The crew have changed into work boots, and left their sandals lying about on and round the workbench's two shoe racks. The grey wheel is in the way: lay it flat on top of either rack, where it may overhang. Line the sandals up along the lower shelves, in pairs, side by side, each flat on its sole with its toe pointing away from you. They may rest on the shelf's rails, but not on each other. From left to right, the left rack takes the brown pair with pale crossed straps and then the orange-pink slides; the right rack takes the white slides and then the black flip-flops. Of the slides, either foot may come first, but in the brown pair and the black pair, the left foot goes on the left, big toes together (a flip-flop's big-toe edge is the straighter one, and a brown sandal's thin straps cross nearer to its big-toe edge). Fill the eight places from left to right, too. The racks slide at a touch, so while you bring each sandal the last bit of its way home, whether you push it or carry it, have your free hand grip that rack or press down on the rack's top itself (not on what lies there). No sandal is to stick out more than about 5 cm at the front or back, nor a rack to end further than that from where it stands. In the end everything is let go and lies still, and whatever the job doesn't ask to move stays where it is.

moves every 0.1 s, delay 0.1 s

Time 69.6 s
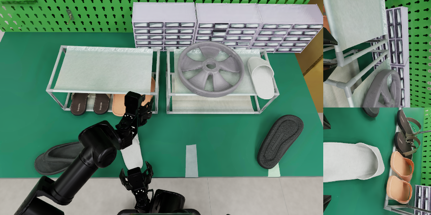C562 R472735305475550583596500529096e566690227 L489690361532537587594497467029e415677249

R495524518
R497513511500501499460
R498503504500501499460e497499506
R499499501500500500460e501499505
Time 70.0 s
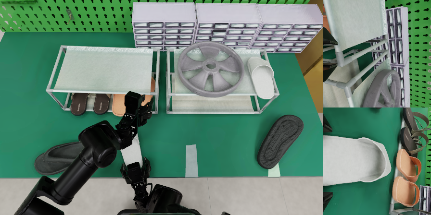C562 R470740310476550583596500527072e562690229 L489690361532537587594497467029e415677249

R500502499500499500460
R501502499500499500460
R501502499500500500460
R500502499
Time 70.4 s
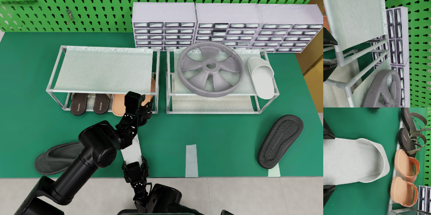C562 R470740310476549583596500528072e562690230 L489690361532537587594497467029e415677249

R500502499
R500502499
R500502499
R500502499
R500502499
R501502499
R501502499
R500502499
R500502499
R500502499
R501502499
R501502499
R504488499
R507474499
